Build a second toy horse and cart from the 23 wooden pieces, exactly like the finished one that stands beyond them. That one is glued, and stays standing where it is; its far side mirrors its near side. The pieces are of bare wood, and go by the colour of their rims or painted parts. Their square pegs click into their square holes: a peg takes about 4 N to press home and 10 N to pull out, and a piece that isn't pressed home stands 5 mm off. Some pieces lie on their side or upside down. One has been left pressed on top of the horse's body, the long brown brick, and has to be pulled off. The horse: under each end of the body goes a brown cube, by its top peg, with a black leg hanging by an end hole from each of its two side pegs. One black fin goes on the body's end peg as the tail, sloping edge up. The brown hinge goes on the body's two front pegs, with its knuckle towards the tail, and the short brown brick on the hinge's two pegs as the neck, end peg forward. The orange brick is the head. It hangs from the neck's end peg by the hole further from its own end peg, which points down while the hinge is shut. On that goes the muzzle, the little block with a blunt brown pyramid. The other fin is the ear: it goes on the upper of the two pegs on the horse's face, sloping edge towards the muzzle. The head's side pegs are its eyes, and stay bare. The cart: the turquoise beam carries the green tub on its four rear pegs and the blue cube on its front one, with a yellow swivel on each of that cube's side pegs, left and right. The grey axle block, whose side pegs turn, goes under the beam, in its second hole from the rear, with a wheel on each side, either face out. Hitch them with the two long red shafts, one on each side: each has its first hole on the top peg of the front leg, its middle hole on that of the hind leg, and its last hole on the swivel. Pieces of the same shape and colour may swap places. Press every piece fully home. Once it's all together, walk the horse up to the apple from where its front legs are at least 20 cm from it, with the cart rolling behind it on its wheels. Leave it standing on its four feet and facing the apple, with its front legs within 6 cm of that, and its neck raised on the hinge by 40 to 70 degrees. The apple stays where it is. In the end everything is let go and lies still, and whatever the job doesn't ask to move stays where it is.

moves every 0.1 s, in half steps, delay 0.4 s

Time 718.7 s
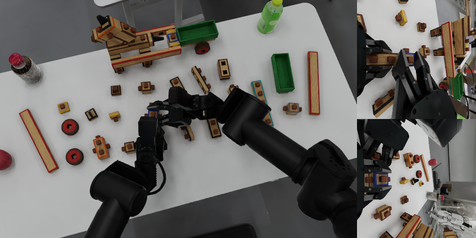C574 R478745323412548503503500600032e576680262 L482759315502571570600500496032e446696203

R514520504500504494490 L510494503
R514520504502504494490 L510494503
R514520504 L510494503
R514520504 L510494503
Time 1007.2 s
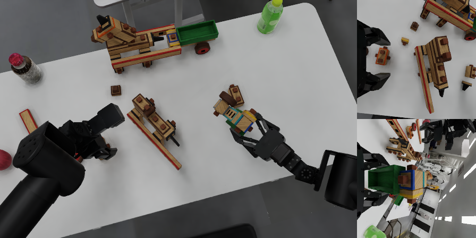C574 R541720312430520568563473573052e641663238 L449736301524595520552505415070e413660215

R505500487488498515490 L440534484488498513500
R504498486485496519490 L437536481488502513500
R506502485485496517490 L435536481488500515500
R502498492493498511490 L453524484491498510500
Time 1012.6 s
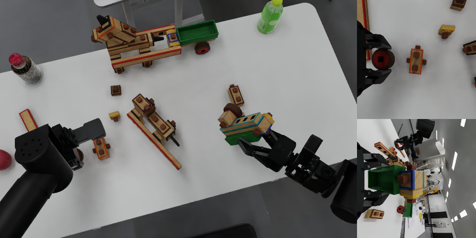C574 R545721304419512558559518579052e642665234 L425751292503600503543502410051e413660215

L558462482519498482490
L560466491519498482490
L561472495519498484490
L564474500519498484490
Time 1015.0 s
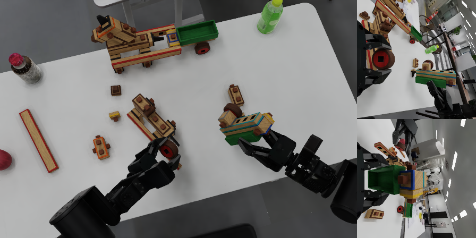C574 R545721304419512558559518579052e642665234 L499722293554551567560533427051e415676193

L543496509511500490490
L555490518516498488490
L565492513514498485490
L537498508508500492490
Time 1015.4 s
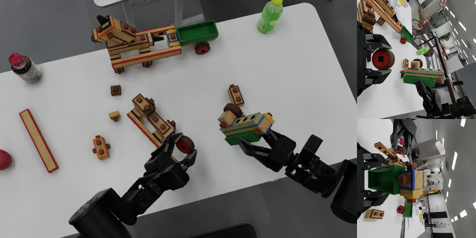C574 R545721304419512558559518579052e642665234 L510719296557539572564535431051e422683194

L529500508505500495490
L529496514508498494490
L534494513508500492490
L524500510505500495490
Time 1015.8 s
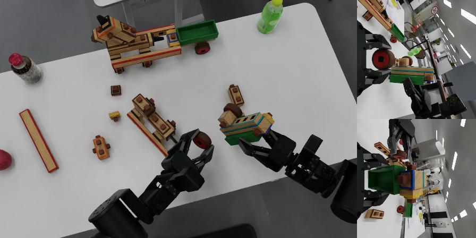C574 R545721304419512558559518579052e642665234 L519717299559527576567536435051e428688196

L513502507
L508502508
L507502512
L507502514
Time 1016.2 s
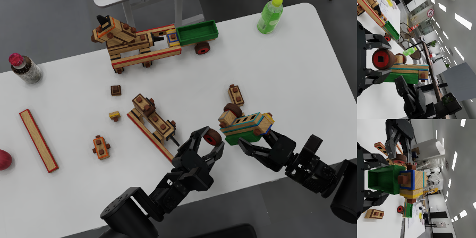C574 R545721304419512558559518579052e642665234 L526716301560521578569536437051e433691197

L504502516
L504502516502500501490
L507502514
L504502509
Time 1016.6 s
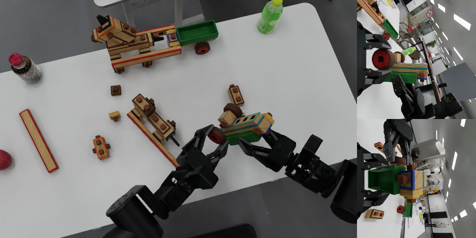C574 R545721304419512558559518579052e642665234 L528717303560520578569536437051e435692199

L499500504
L497498503
L497500503
L497500503
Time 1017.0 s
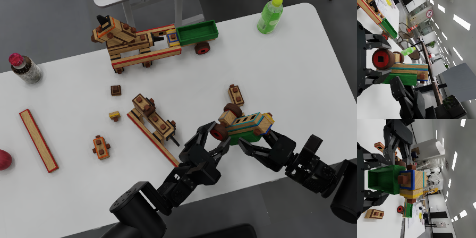C574 R545721304419512558559518579052e642665234 L530717305560519578569536438051e437692200

L498500501
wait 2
L498498501504500501490
L495496503505500503490
L498502506
L502500507
L503500503
hold
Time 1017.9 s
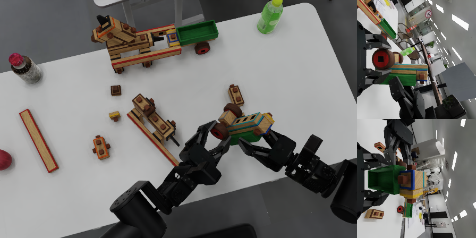C574 R545721304419512558559518579052e642665234 L530717305560518578569538438051e437692201

hold
hold
L502500501
L503500503
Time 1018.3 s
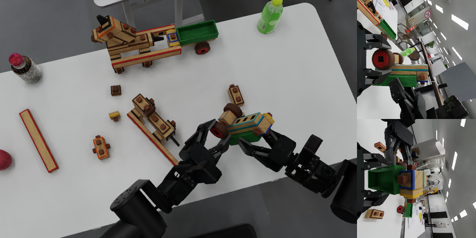C574 R545721304419512558559518579052e642665234 L530717306560518578569539439051e438692202

L503502503
L503502503
L503500503
L503498505
L503498505
L503500505
L506500508
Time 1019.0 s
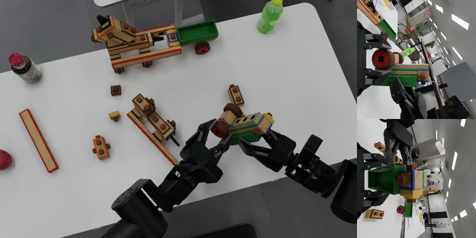C574 R545720304419512558559518578052e642665234 L531717307559519578569539439051e438693202

R497500497 L511502513
R495500495 L512500516502502499490
R492498490 L512500518
R487496486 L512498516501500496490
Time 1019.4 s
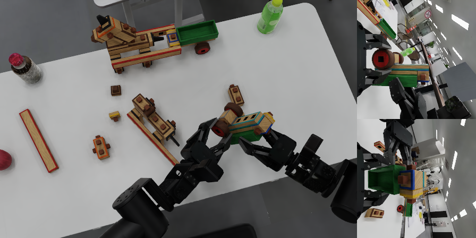C574 R546721305420513559560518578052e642664234 L531718308559519578569539439051e439693203

R484496483499494502490 L511496513500500494490
R480496480499492502490 L508496508502504499490
R479494478499492502490 L505494505505508505490
R477494477501492504490 L505492503501502504490
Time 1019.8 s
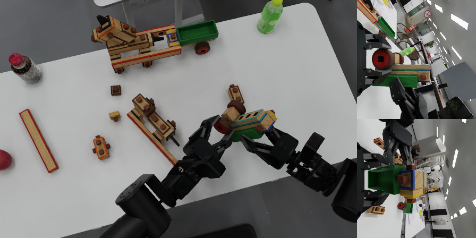C574 R548721307422514561562518576052e642664234 L533719310560518578569539438051e441693205

R477494476501492504490 L503492503496496501490
R477496476499492504490 L499492498496496499490
R477496476499490502490 L496490493
R477496476499492502490 L492492490502498499490
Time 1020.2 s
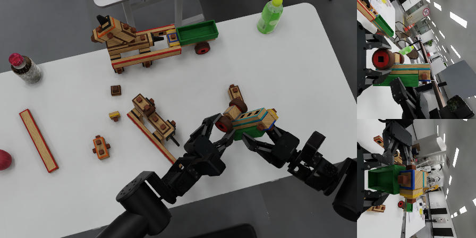C574 R548721307422514561563517576052e642664234 L534719311562518577567540437051e442693206

R483496479499494502490 L492492490
R486498482499494502490 L492494490
R488500484 L494494492501498498490
R490500489 L497496495
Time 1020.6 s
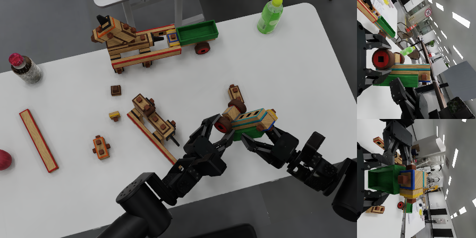C574 R547721307422513561562518576052e642664234 L533718310560519578568539438051e441693205

R492500492 L498496499
R494500492
R493500494
R493500494
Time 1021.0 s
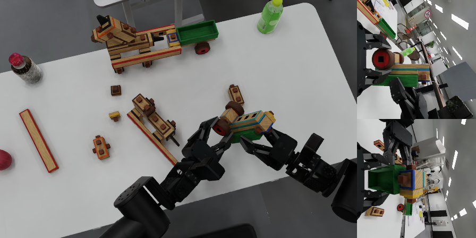C574 R546720305420513559560518578052e642664234 L532718308559518578569539439051e439693203

R493500494
R495500495
R495500495
R493500494
R493500494
R495500495
R495500495
R493500494
R493500494 L495496495
R495500495 L492496492
R497500495 L490494489
L490494489
R503502503 L495496495
R507502506 L497500497500504500490
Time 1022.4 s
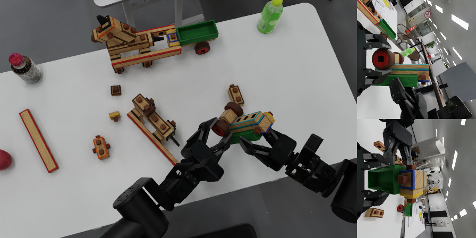C574 R545720304420513558560518578052e642664234 L531718307559518578569539439051e439693202

R506502508 L499500502
R505502505 L500502508
R503500505 L503500505
hold
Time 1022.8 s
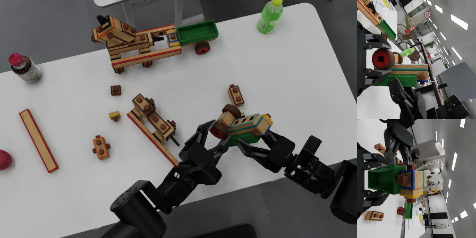C574 R544720303419512557559519579052e642665234 L530717305560518578568539438051e437692201

hold
hold
hold
L501500502
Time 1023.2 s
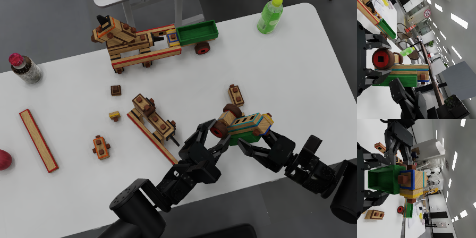C574 R545721304419513558559519578052e642665234 L530717306560518578568539438051e437692202

L503500503
L503500503500498500490
L503500503
L503502503
L503502503
L503502505
